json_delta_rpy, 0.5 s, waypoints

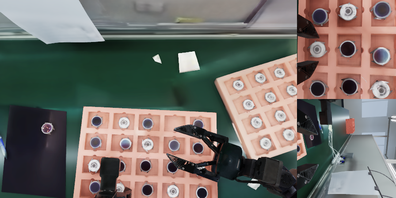R 195 -66 273, 34 94 -9, 94 -34 0, 60. L 45 96 64, 6 0 -100, -7 -100 0, 48. Camera 179 5 785, 24 -2 -97, -2 -100 2

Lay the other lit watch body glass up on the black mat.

{"right": {"position": {"x": -0.2, "y": 0.0, "z": -0.2}, "rotation": {"roll": 0.1, "pitch": 0.1, "yaw": 0.0}, "grip": 0.59}, "left": {"position": {"x": -5.5, "y": 0.8, "z": -42.5}, "rotation": {"roll": 0.0, "pitch": 0.1, "yaw": -0.3}}}
